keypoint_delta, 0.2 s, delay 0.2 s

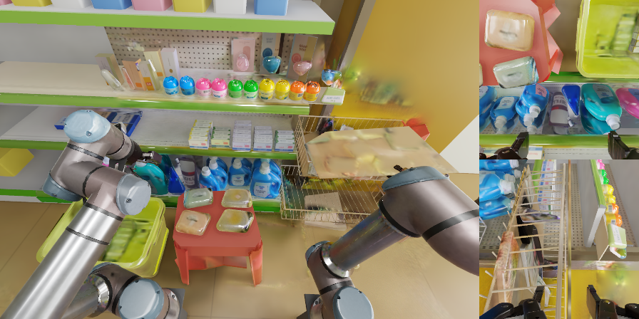R 662 659 575, -50 3 87, -2 -100 2, 50. L -323 558 512, 2 88 47, -100 0 3, 88. Camera 1320, 2 72 69, 100 -2 0

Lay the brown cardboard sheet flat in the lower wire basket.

R500501500499459501500538499
